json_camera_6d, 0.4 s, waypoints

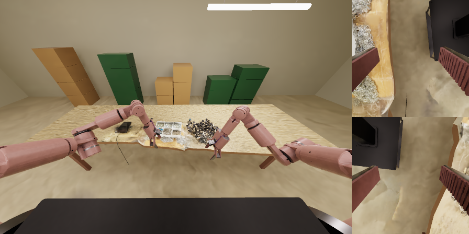R 219 244 656, -26 79 56, -12 -60 79, 81. L -126 190 719, 27 78 57, -13 61 -78, 81. Base. Camera 734, 0 -79 -61
{"right": {"position": [0.219, 0.244, 0.656], "rotation": [-0.958, -0.135, -0.252, -0.122, -0.603, 0.789], "gripper": 0.081}, "left": {"position": [-0.126, 0.190, 0.719], "rotation": [0.955, -0.135, -0.265, -0.129, 0.615, -0.778], "gripper": 0.081}, "base": [0.000, 0.000, 0.000]}

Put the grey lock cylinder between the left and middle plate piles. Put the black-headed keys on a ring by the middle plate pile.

{"right": {"position": [0.219, 0.244, 0.656], "rotation": [-0.958, -0.136, -0.253, -0.122, -0.602, 0.789], "gripper": 0.081}, "left": {"position": [-0.126, 0.190, 0.719], "rotation": [0.954, -0.136, -0.267, -0.130, 0.615, -0.777], "gripper": 0.081}, "base": [0.020, 0.001, 0.000]}
